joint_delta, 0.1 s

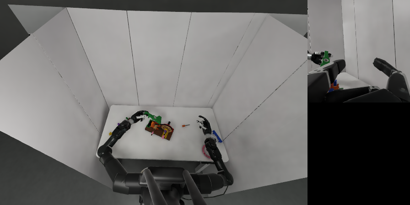R joints -5 -49 12 -9 68 4 -22, 502 -346 253, 52 78 34, 84 -53 -6, 45, tips -10 116 178, -8 184 179, -9 119 109, -35 125 113, -59 129 105. L joints -39 43 -39 5 -78 23 5, 544 101 258, -4 -97 25, 96 -10 -25, 21, tips 7 128 179, 7 172 178, 12 121 112, 39 124 115, 64 129 106. Camera -107 55 1200, 64 -1 -77, 1 -100 1

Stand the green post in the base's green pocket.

R500500500500500500500506t500500500i500500500m500500500r500500500 L372541396617616487347479t500500500i500501500
